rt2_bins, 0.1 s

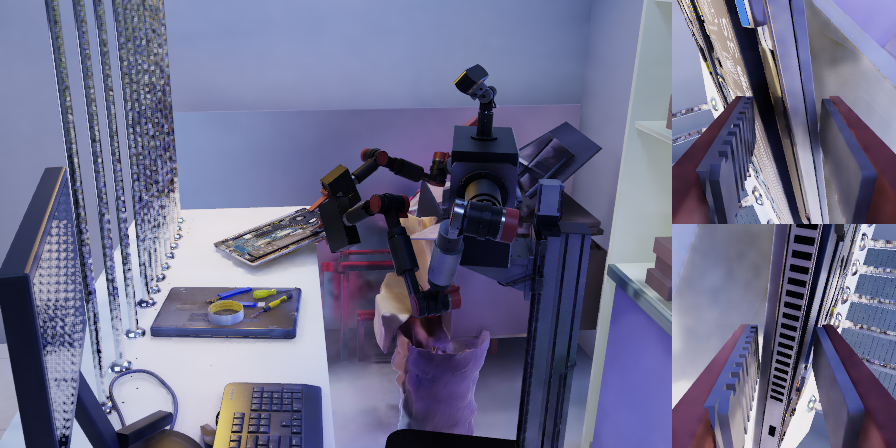R 549 -248 67, 64 60 -47, 27 40 88, 21. L 499 -44 65, 66 -52 -54, -35 42 -83, 26. Base. Head -14 49. Camera 110 1840 803, 16 -93 -34, -98 -17 0

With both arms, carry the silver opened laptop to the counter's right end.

0 128 128 128 127 127 128 255 128 128 128 128 129 128 255 131 125 128 128 128
